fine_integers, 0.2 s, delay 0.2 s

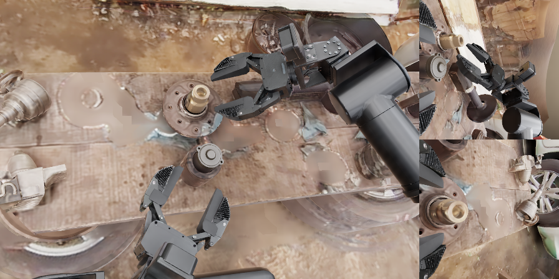R 494 -23 105, 1 80 -60, 100 0 1, 66. L 292 44 162, 83 -53 -18, -55 -83 -4, 67. Camera 149 197 713, 35 -29 -89, -11 -96 27
49409,-2317,10536,-16627,-16704,-8450,6572,29168,4376,16167,20810,-6637,17581,6714

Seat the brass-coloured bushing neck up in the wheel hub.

49500,-5735,16170,-16622,-16754,-8523,6598,29173,4376,16165,20805,-6623,17581,6828
